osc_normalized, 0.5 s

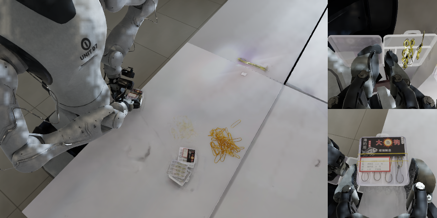R 112 179 36, -22 84 -50, 97 25 -1, 72. L 16 168 -25, 17 -14 -98, 98 0 18, 5. Camera 650 -337 979, -33 47 -82, 82 57 0

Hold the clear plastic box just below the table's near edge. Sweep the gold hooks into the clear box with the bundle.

[0.260, -0.271, 0.057, -0.002, 0.000, -0.074, 0.47, 0.000, 0.000, 0.000, 0.000, 0.000, 0.000, 1.00]
